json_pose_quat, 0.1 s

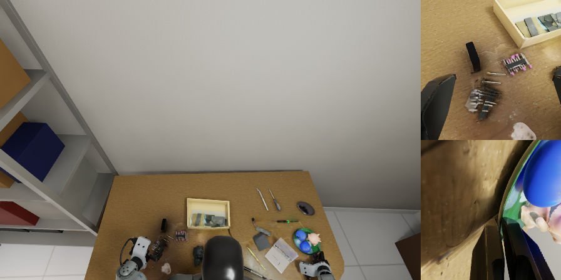R 192 -451 17, 71 -15 -68, 70 22 68, 2. L 153 283 180, 76 -30 -58, -35 -94 3, 82. Camera -64 45 1123, 64 3 -76, 6 -100 1
{"right": {"position": [0.192, -0.451, 0.017], "rotation": [0.349, 0.593, 0.701, 0.190], "gripper": 0.002}, "left": {"position": [0.153, 0.283, 0.180], "rotation": [0.092, 0.876, -0.151, 0.449], "gripper": 0.082}}

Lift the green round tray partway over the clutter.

{"right": {"position": [0.192, -0.451, 0.022], "rotation": [0.345, 0.594, 0.701, 0.190], "gripper": 0.000}}
